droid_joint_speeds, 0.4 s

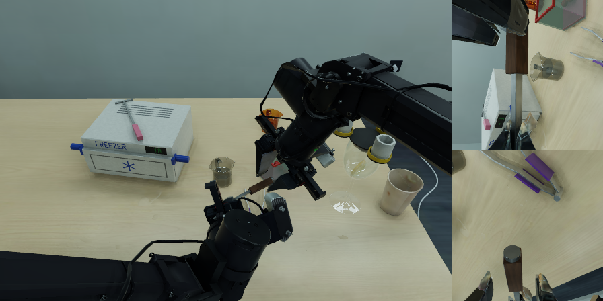R joints 29 112 115 -72 -14 88, 368 -46 191, 15 37 -92, -81 -49 -33, 34. L joints -60 92 50 18 -52 54, 333 20 166, 95 -8 -30, -31 -27 -91, 7. Camera -34 30 605, 76 0 -65, -1 -100 0

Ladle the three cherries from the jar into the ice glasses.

[0.02, 0.02, -0.11, 0.13, 0.01, 0.03, 0.61, 0.00, 0.00, 0.00, 0.00, 0.00, 0.00, 1.00]
